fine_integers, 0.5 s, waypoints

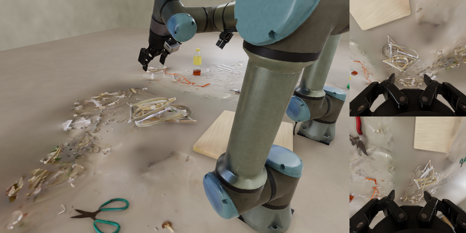R 589 -297 334, 34 41 -85, -29 90 32, 87. L 566 228 338, 45 -13 -88, 5 99 -12, 88. Camera -107 822 594, 60 -64 -48, -73 -68 0
58866,-29686,33416,-3114,26661,5318,8735,56602,22832,33818,246,26669,-1825,8760

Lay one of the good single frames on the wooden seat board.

63753,-28226,31287,-3877,26493,6636,8735,61028,19848,32175,288,26635,-2225,8760
